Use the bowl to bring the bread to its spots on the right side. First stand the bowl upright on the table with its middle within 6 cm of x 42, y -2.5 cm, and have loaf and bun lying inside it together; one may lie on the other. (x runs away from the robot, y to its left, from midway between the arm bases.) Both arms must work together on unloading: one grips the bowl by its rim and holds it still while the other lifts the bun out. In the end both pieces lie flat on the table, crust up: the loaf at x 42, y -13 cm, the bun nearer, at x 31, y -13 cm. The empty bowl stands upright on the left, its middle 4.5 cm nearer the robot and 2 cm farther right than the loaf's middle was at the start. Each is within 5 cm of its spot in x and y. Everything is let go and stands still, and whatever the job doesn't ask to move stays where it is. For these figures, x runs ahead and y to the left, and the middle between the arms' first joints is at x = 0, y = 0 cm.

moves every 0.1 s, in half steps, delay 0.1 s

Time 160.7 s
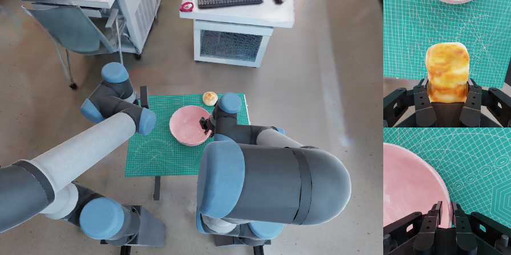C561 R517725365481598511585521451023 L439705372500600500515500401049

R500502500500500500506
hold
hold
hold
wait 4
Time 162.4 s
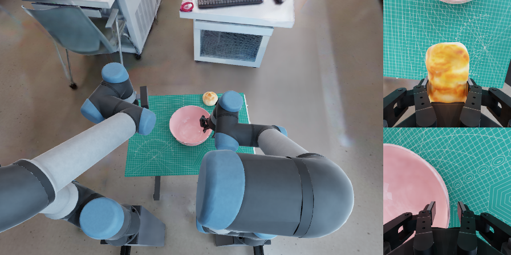C561 R518721364481598510585521451036 L439706372500600499516499401049

R532396578500504500500 L637502513502458500490
R532428616496528498500 L663500517502450500490
R531454642492552494500 L679500518502446500490
R530474656486574491500 L689500518502444500490
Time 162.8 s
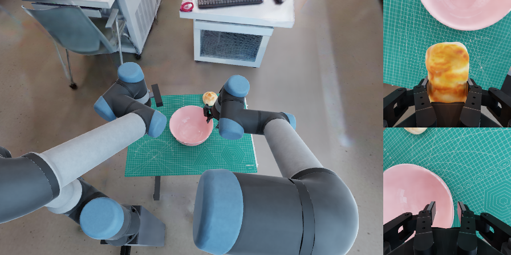C561 R522708372482598510583521448036 L453706373500600499531499405049

R529486662485588489500 L693500518500444500490
R527494666483594489540 L695500516500442500490
R525498666483598489540 L695500516500442500490
R525500666483600489540 L673516515502448500490
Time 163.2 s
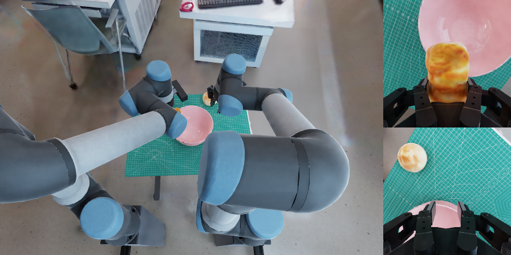C561 R526706390489599509561514422036 L475707375500600499552500415049

R525500666483600489540 L652532512502454500490
R522500653483592489538 L608540510502468500490
R521500641484584491524 L572542506500478498490
R514500609488566491510 L542530504500488498490
